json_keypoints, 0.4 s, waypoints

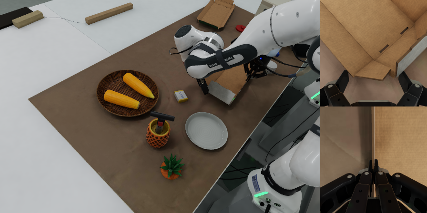R 343 13 39, -1 9 -100, 100 8 0, 4. L 476 238 27, -34 -36 -87, -79 61 6, 88. Camera 237 973 761, 33 -52 -79, -74 -66 13
{"right": {"points": [344.5, 2.0, 158.4, 331.4, 12.4, 39.0, 355.1, 14.2, 38.9]}, "left": {"points": [517.4, 280.9, 131.3, 433.8, 270.7, 30.3, 519.1, 205.4, 23.6]}}

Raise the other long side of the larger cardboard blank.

{"right": {"points": [341.4, 3.8, 137.1, 328.4, 15.7, 17.9, 348.5, 16.7, 17.5]}, "left": {"points": [457.7, 267.4, 140.2, 377.9, 240.3, 39.3, 478.0, 202.6, 27.6]}}
